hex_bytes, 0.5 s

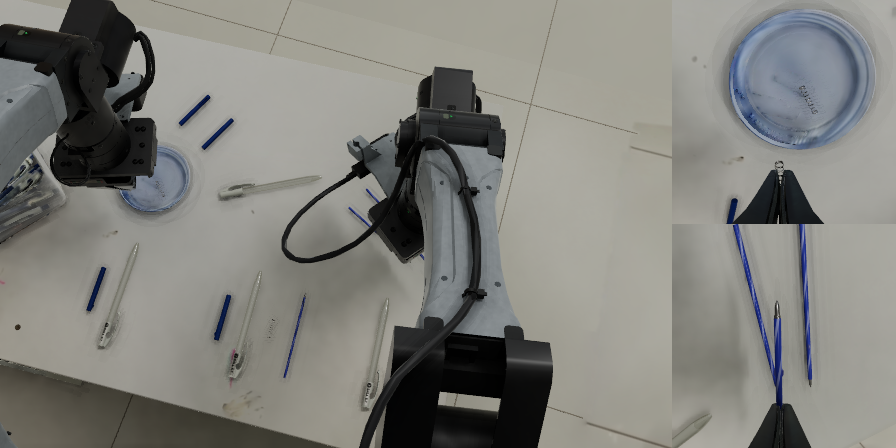R 85 756 241, -8 100 0, 81 7 58, 2. L -245 735 303, 0 100 -2, 100 0 4, 3. Camera 812, 0 95 32, 100 0 0

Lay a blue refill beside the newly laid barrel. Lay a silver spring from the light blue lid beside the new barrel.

4BE67F7BA7A480CB66FFF4CD8238317FA7F28FBFFF
